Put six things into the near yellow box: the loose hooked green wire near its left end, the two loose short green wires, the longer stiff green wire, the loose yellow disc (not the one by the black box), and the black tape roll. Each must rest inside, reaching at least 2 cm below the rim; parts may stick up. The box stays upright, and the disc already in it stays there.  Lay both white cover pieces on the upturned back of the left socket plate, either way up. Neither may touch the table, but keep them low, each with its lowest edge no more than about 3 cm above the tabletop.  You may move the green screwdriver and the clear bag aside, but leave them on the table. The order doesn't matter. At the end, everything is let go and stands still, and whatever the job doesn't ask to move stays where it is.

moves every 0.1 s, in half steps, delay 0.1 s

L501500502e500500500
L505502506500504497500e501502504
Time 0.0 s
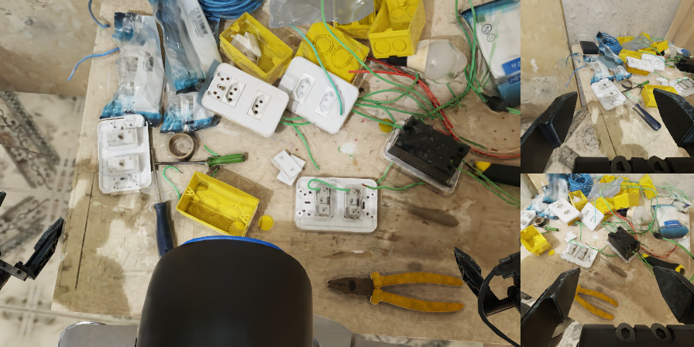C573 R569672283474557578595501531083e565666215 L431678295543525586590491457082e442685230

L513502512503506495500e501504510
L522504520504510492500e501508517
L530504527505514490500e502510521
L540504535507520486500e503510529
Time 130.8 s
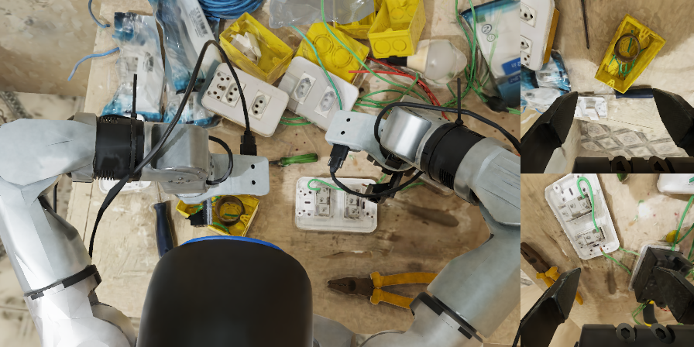C573 R545701311500600499542501591081e560628281 L481694305499599516502516401081e449626293

L500490503
L500490503e503484495
L500490503e505482493
L497490500
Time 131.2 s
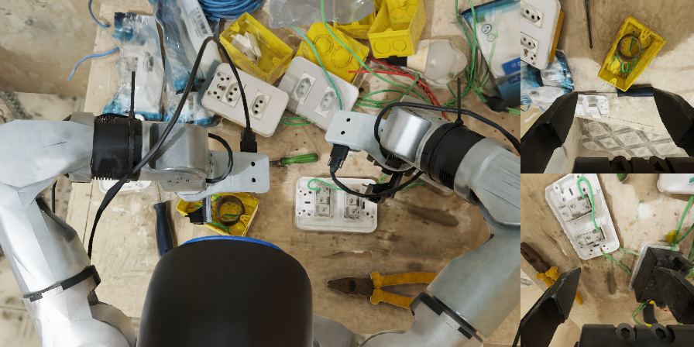C573 R545701311500600499542501591081e560628281 L482692306499598518501518402081e449624292

L497494497
L497490500
L497490500
L497490500
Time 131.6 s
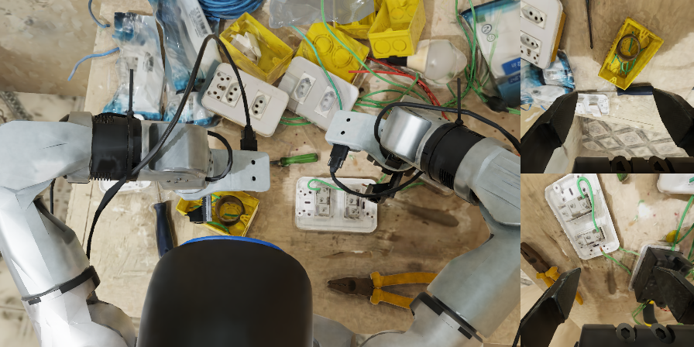C573 R545701311500600499542501591081e560628281 L481690306499599517501517401081e449622292

L498492501
L498496501
hold
hold
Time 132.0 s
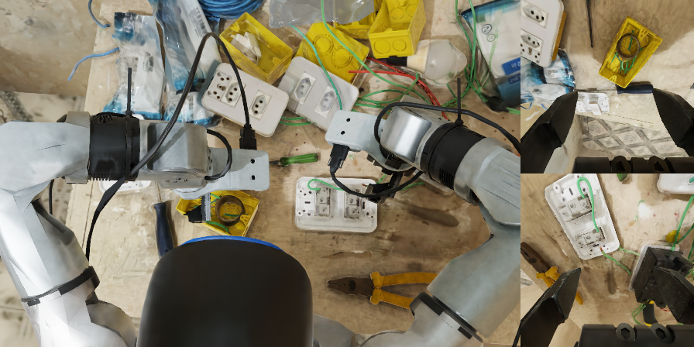C573 R545701311500600499542501591081e560628281 L481689306499599517501517401081e449621291

hold
hold
hold
hold
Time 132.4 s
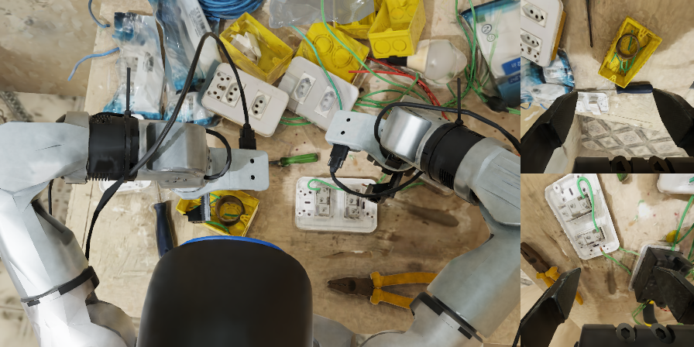C573 R545701311500600499542501591081e560628281 L481689306499599517502517401081e449621291

hold
hold
hold
hold
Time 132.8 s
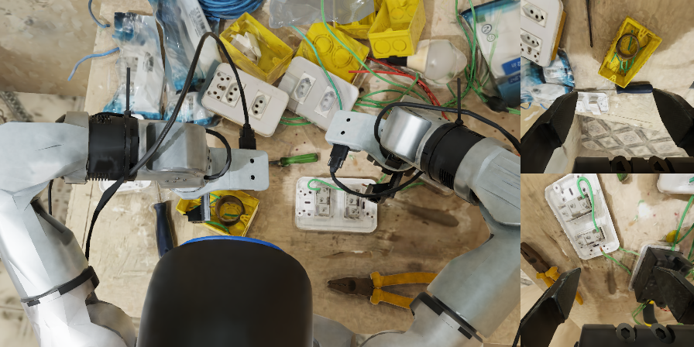C573 R545701311500600499542501591081e560628281 L481689306499599517502517401081e449621291

hold
hold
hold
hold
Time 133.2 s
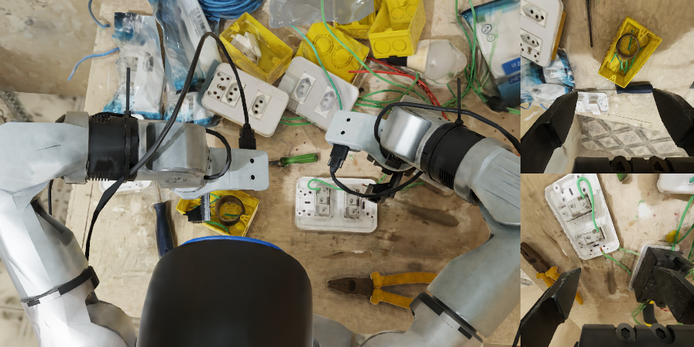C573 R545701311500600499542501591081e560628281 L481689306499599517502517401081e449621291

done
